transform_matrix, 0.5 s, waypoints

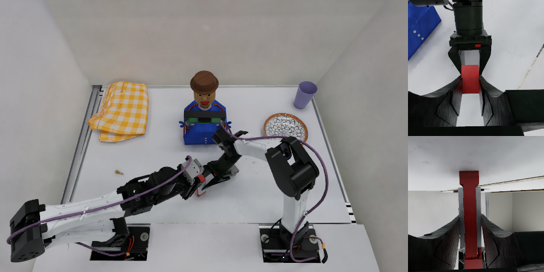R 182 9 69, -42 57 -70, -80 -60 0, 31. L 168 23 150, 54 -72 -44, -81 -59 -3, 27. Camera -139 -17 935, 53 2 -85, 1 -100 -2
right matrix: 0.418 -0.803 -0.425 0.182 -0.561 -0.596 0.575 0.009 -0.715 -0.002 -0.699 0.069; gripper: 0.031
left matrix: 0.233 -0.810 0.538 0.168 -0.374 -0.585 -0.720 0.023 0.898 -0.033 -0.439 0.150; gripper: 0.027

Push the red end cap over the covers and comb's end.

right matrix: 0.419 -0.803 -0.424 0.183 -0.561 -0.596 0.574 0.008 -0.714 -0.002 -0.701 0.069; gripper: 0.021
left matrix: 0.226 -0.806 0.547 0.172 -0.370 -0.590 -0.717 0.023 0.901 -0.040 -0.432 0.152; gripper: 0.000
